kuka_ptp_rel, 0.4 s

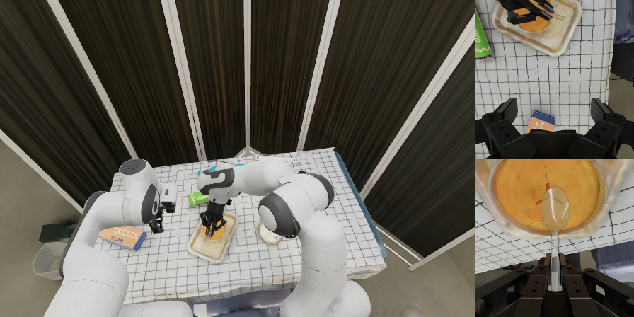R joints 9 29 21 -116 29 113 -7, 363 103 110, -63 31 -71, -44 -90 -1, 8. L joints 1 -41 -1 -153 1 113 46, 338 254 323, 3 2 -100, -100 2 -3, 85. Camera -109 -22 1158, 65 -3 -76, -8 -100 -3

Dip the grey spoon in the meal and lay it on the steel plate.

R: PTP_REL {A1 -1.26, A2 -8.00, A3 -1.66, A4 -8.35, A5 -2.71, A6 4.96, A7 -1.99}
R: GRIP(0.0)
